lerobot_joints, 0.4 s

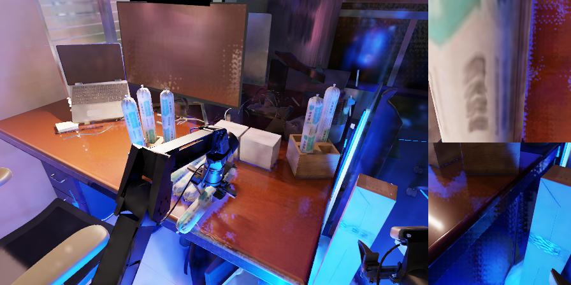R joints 1 1 0 -11 -1 -1, 240 -295 85, 97 4 -25, 4 -100 -1, 88. L joints -28 133 120 -70 -12 5, 443 114 37, 17 14 -97, -51 -84 -21, 41. Camera -127 79 588, 85 2 -53, 2 -100 -1
{"right_j1.pos": 1.3, "right_j2.pos": 1.3, "right_j3.pos": 0.0, "right_j4.pos": -11.2, "right_j5.pos": -1.0, "right_j6.pos": -1.0, "right_grip.pos": 100, "left_j1.pos": -27.6, "left_j2.pos": 133.0, "left_j3.pos": 120.0, "left_j4.pos": -69.6, "left_j5.pos": -12.3, "left_j6.pos": 4.9, "left_grip.pos": 47}

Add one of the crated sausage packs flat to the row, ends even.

{"right_j1.pos": 1.3, "right_j2.pos": 1.3, "right_j3.pos": 0.0, "right_j4.pos": -11.2, "right_j5.pos": -1.0, "right_j6.pos": -1.0, "right_grip.pos": 100, "left_j1.pos": -27.4, "left_j2.pos": 133.4, "left_j3.pos": 117.6, "left_j4.pos": -66.2, "left_j5.pos": -12.6, "left_j6.pos": 5.0, "left_grip.pos": 0}
